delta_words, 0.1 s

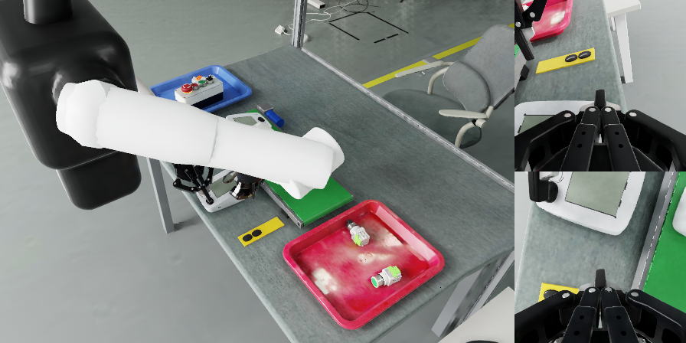R -19 788 743, -1 97 24, 67 -18 73, 0. L -133 822 765, 53 46 -71, -85 25 -47, 0. Camera 870, 0 69 72, 100 0 0

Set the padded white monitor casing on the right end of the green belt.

R right 0 L left 1 up 1 tipaway 0
